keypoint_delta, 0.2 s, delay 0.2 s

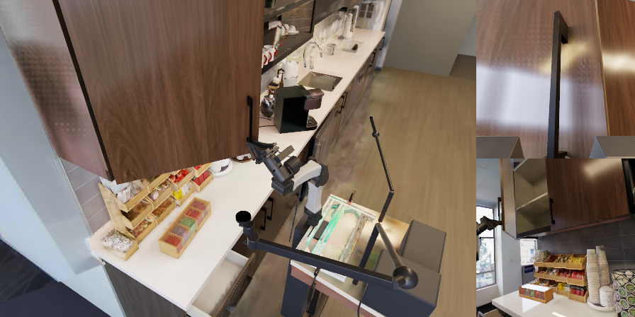R 48 695 1033, -58 -65 49, 67 -4 75, 16. Camera 1369, 0 60 80, 100 0 0

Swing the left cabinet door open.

R506497488512499516491501492
